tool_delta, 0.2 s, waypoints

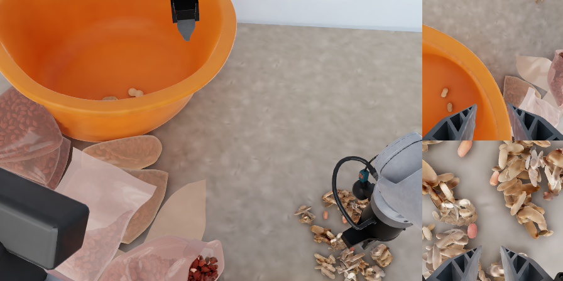R 280 828 330, 0 100 0, 89 0 46, 17. L -43 502 533, 0 100 0, 10 0 -100, 28. Camera 856, 0 83 55, 100 0 0

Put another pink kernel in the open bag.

R500500511500500500501 L500500500500500500501
